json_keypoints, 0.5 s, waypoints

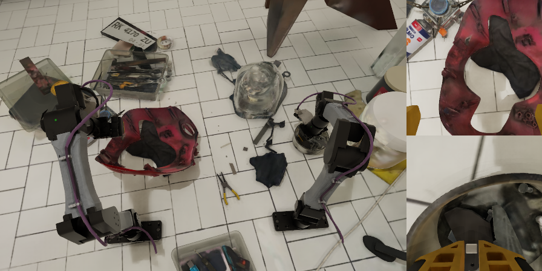R 337 -411 50, 10 5 -99, 35 -94 -1, 8. L 274 359 310, 46 1 -89, 3 -100 0, 93. Camera -164 49 984, 50 -2 -87, -7 -100 -2
{"right": {"points": [325.1, -416.0, 169.2, 332.2, -397.6, 50.0, 341.8, -423.4, 49.8]}, "left": {"points": [218.4, 357.6, 416.1, 275.8, 302.7, 309.9, 272.3, 415.6, 309.7]}}

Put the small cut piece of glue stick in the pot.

{"right": {"points": [331.3, -422.2, 163.7, 347.0, -402.9, 45.8, 355.3, -423.6, 45.7]}, "left": {"points": [218.2, 357.6, 416.2, 275.7, 302.7, 310.0, 272.1, 415.6, 309.8]}}
